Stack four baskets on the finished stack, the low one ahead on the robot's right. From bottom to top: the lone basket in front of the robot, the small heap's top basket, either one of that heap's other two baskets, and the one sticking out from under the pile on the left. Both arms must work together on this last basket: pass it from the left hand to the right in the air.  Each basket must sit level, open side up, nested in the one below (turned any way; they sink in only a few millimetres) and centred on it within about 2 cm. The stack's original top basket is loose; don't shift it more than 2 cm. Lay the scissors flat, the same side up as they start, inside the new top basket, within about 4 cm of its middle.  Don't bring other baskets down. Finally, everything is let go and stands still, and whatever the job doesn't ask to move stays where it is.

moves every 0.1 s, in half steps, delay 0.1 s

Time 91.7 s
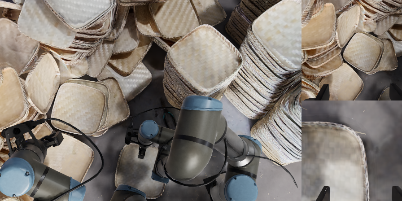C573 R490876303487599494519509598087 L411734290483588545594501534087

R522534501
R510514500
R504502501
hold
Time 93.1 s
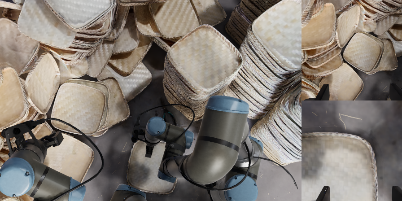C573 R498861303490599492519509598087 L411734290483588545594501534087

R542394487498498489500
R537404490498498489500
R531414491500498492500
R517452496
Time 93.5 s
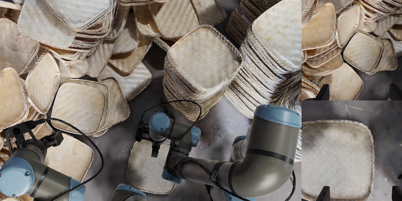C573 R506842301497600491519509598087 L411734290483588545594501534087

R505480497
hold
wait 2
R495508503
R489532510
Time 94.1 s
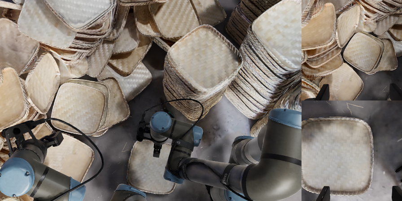C573 R507838300498600491518509598087 L411734290483588545594501534087

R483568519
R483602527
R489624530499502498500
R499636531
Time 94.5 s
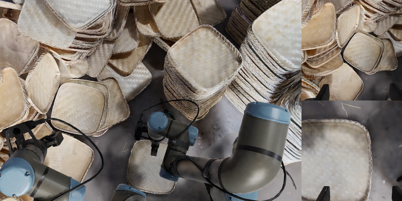C573 R504854304498600491519509598087 L411734290483588545594501534087

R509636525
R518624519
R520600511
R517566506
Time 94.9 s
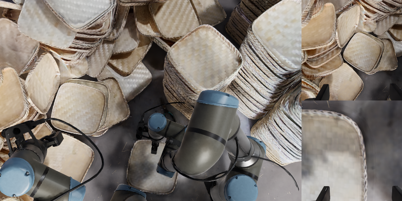C573 R506875308499600491519509598087 L411734290483588545594501534087

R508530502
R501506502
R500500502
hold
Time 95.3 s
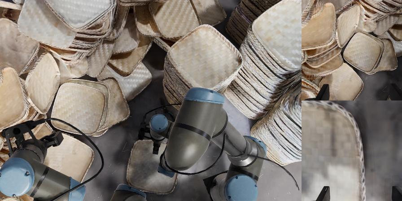C573 R507881308499600491519509598087 L411734290483588545594501534087

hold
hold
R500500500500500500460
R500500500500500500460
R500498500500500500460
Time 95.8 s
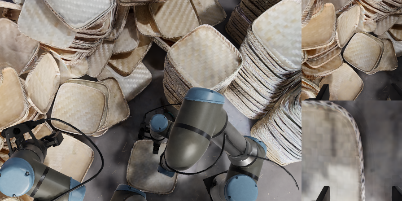C573 R507881308499600491519509598079 L411734290483588545594501534087

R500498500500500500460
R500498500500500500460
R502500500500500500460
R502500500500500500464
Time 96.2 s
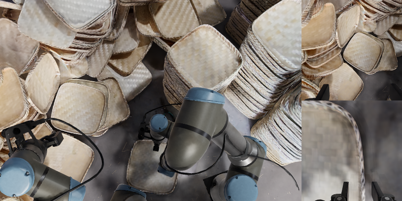C573 R507881308499600491519509598028 L411734290483588545594501534087

R500498500500500500479
R500498500500500500491
R500498500500500500492
R500500500500500500492
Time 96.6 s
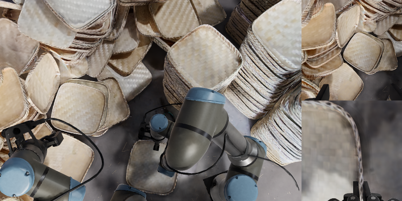C573 R507880308499600491519509598009 L411734290483588545594501534087

hold
R500472502
R497444503
R493406513500496500492
R489390520500492500492
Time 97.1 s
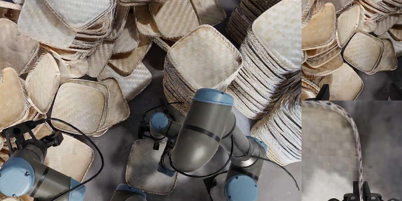C573 R507872309499600491519509598009 L411734290483588545594501534087

R483376531500488500492
R480378532500486500492
R480380534500486500492
R480380532502486500492
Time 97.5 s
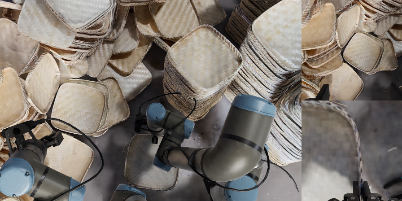C573 R504850314501600490510510599009 L411734290483588545594501534087

R480378534502486500492
R480378534500484502492
R480378534500484502492
R480378532500486502492
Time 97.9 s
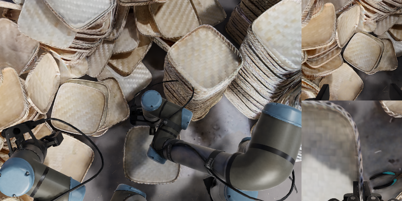C573 R501830320501600491502509600009 L411734290483588545594501534087

R480378532502486500492
R482380533500486500492
R482380533500486500492
R482380533500486500492
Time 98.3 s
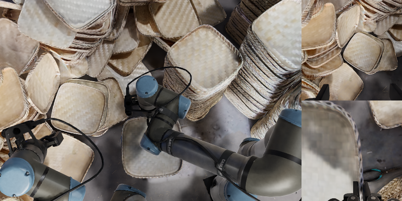C573 R497806326502600491492509599008 L411734290483588545594501534087

R480378534500486500492
R480378534500486500492
R480378534500486502492
R482380533500486500492
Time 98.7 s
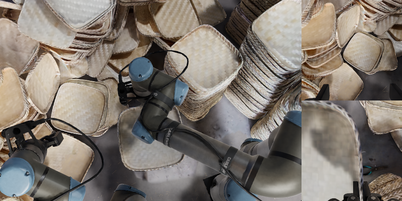C573 R494786332502600491484509598008 L411734290483588545594501534087

R482382533500484500492
R482382533500486500492
R483392531500486500492
R483402527500488500492
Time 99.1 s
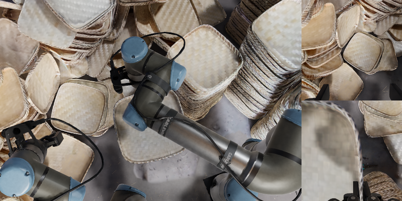C573 R490761338503600491474509596008 L411734290483588545594501534087

R490446516500492500492
R496478507
hold
hold
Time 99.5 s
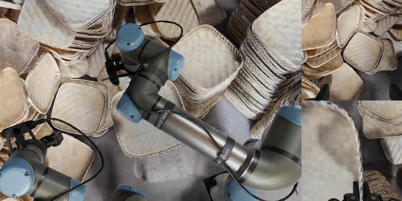C573 R488754340503600492471509595008 L411734290483588545594501534087

hold
R503500507
R511500525500496500492
R521500552500490500492
R533502580500484500492
R544504601498482501492
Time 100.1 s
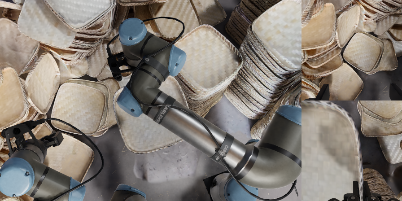C573 R491754346503600492467509594008 L411734290483588545594501534087

R559506618498478501492
R573506628496476501492
R586510633496474501492
R597512631495474503492
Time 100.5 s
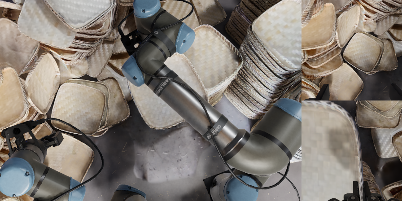C573 R502755367503599490454510588008 L411734290483588545594501534087

R604514625495474503492
R605514613497476503492
R600516599498480501492
R588516580498482501492
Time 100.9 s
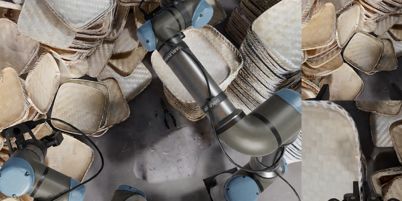C573 R521757390503599488441511580008 L411734290483588545594501534087

R570512559498486501492
R547508538498492501492
R521504515
R505502505
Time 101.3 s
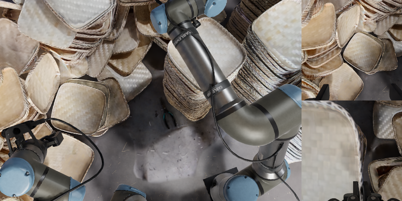C573 R533759400503599487435512575009 L411734290483588545594501534087

hold
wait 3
R498514500
R498538500
R500550500498498500492
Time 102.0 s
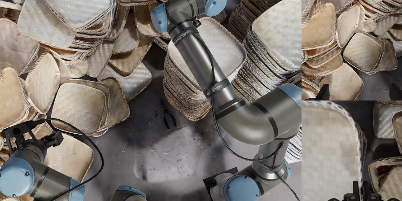C573 R533762400503599487435512575008 L411734290483588545594501534087

R500530498
R500508500
hold
hold
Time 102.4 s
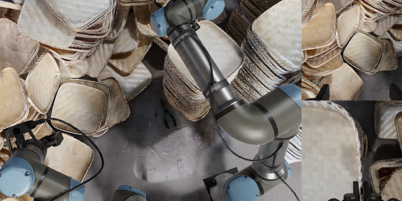C573 R533766400503599486434513574008 L411734290483588545594501534087

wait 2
R500500500500500500530
R500500500500500500530
R500500500500500500530
R500500500500500500519
